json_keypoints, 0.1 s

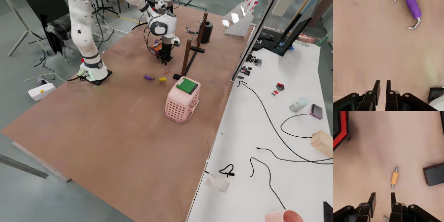R 428 -212 94, -4 -10 -99, 98 -21 -1, 30. L 233 276 172, 0 27 -96, -100 0 0, 14. Camera 861 -1149 871, -22 54 -81, 89 44 6
{"right": {"points": [432.1, -200.6, 213.5, 403.6, -207.1, 94.5, 452.1, -217.6, 93.8]}, "left": {"points": [232.7, 244.1, 288.1, 215.5, 276.0, 172.4, 249.6, 276.1, 172.4]}}

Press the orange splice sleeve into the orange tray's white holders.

{"right": {"points": [440.7, -205.8, 202.2, 414.2, -204.9, 82.6, 461.6, -219.9, 82.3]}, "left": {"points": [232.8, 244.2, 288.1, 215.7, 276.1, 172.4, 249.7, 276.3, 172.4]}}
